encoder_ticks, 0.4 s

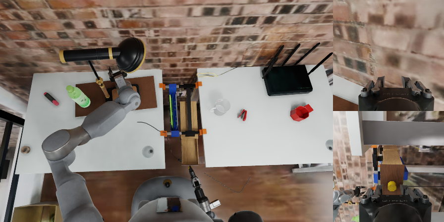R joints 75 -86 -156 65 79 -3 -65, 214 -137 -87, 96 28 0, 0 -1 -100, 41. L joints 3 -56 60 -72 -96 -10 -61, 771 277 143, 84 38 -38, 41 -91 1, 41. Camera 168 5 1148, 31 -1 -95, -4 -100 0
2897,1075,276,2788,2951,2011,1312,41,2081,1416,2735,1232,958,1934,1350,41

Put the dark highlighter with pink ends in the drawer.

2883,1079,279,2781,2951,2014,1294,42,2081,1416,2735,1232,958,1934,1350,42
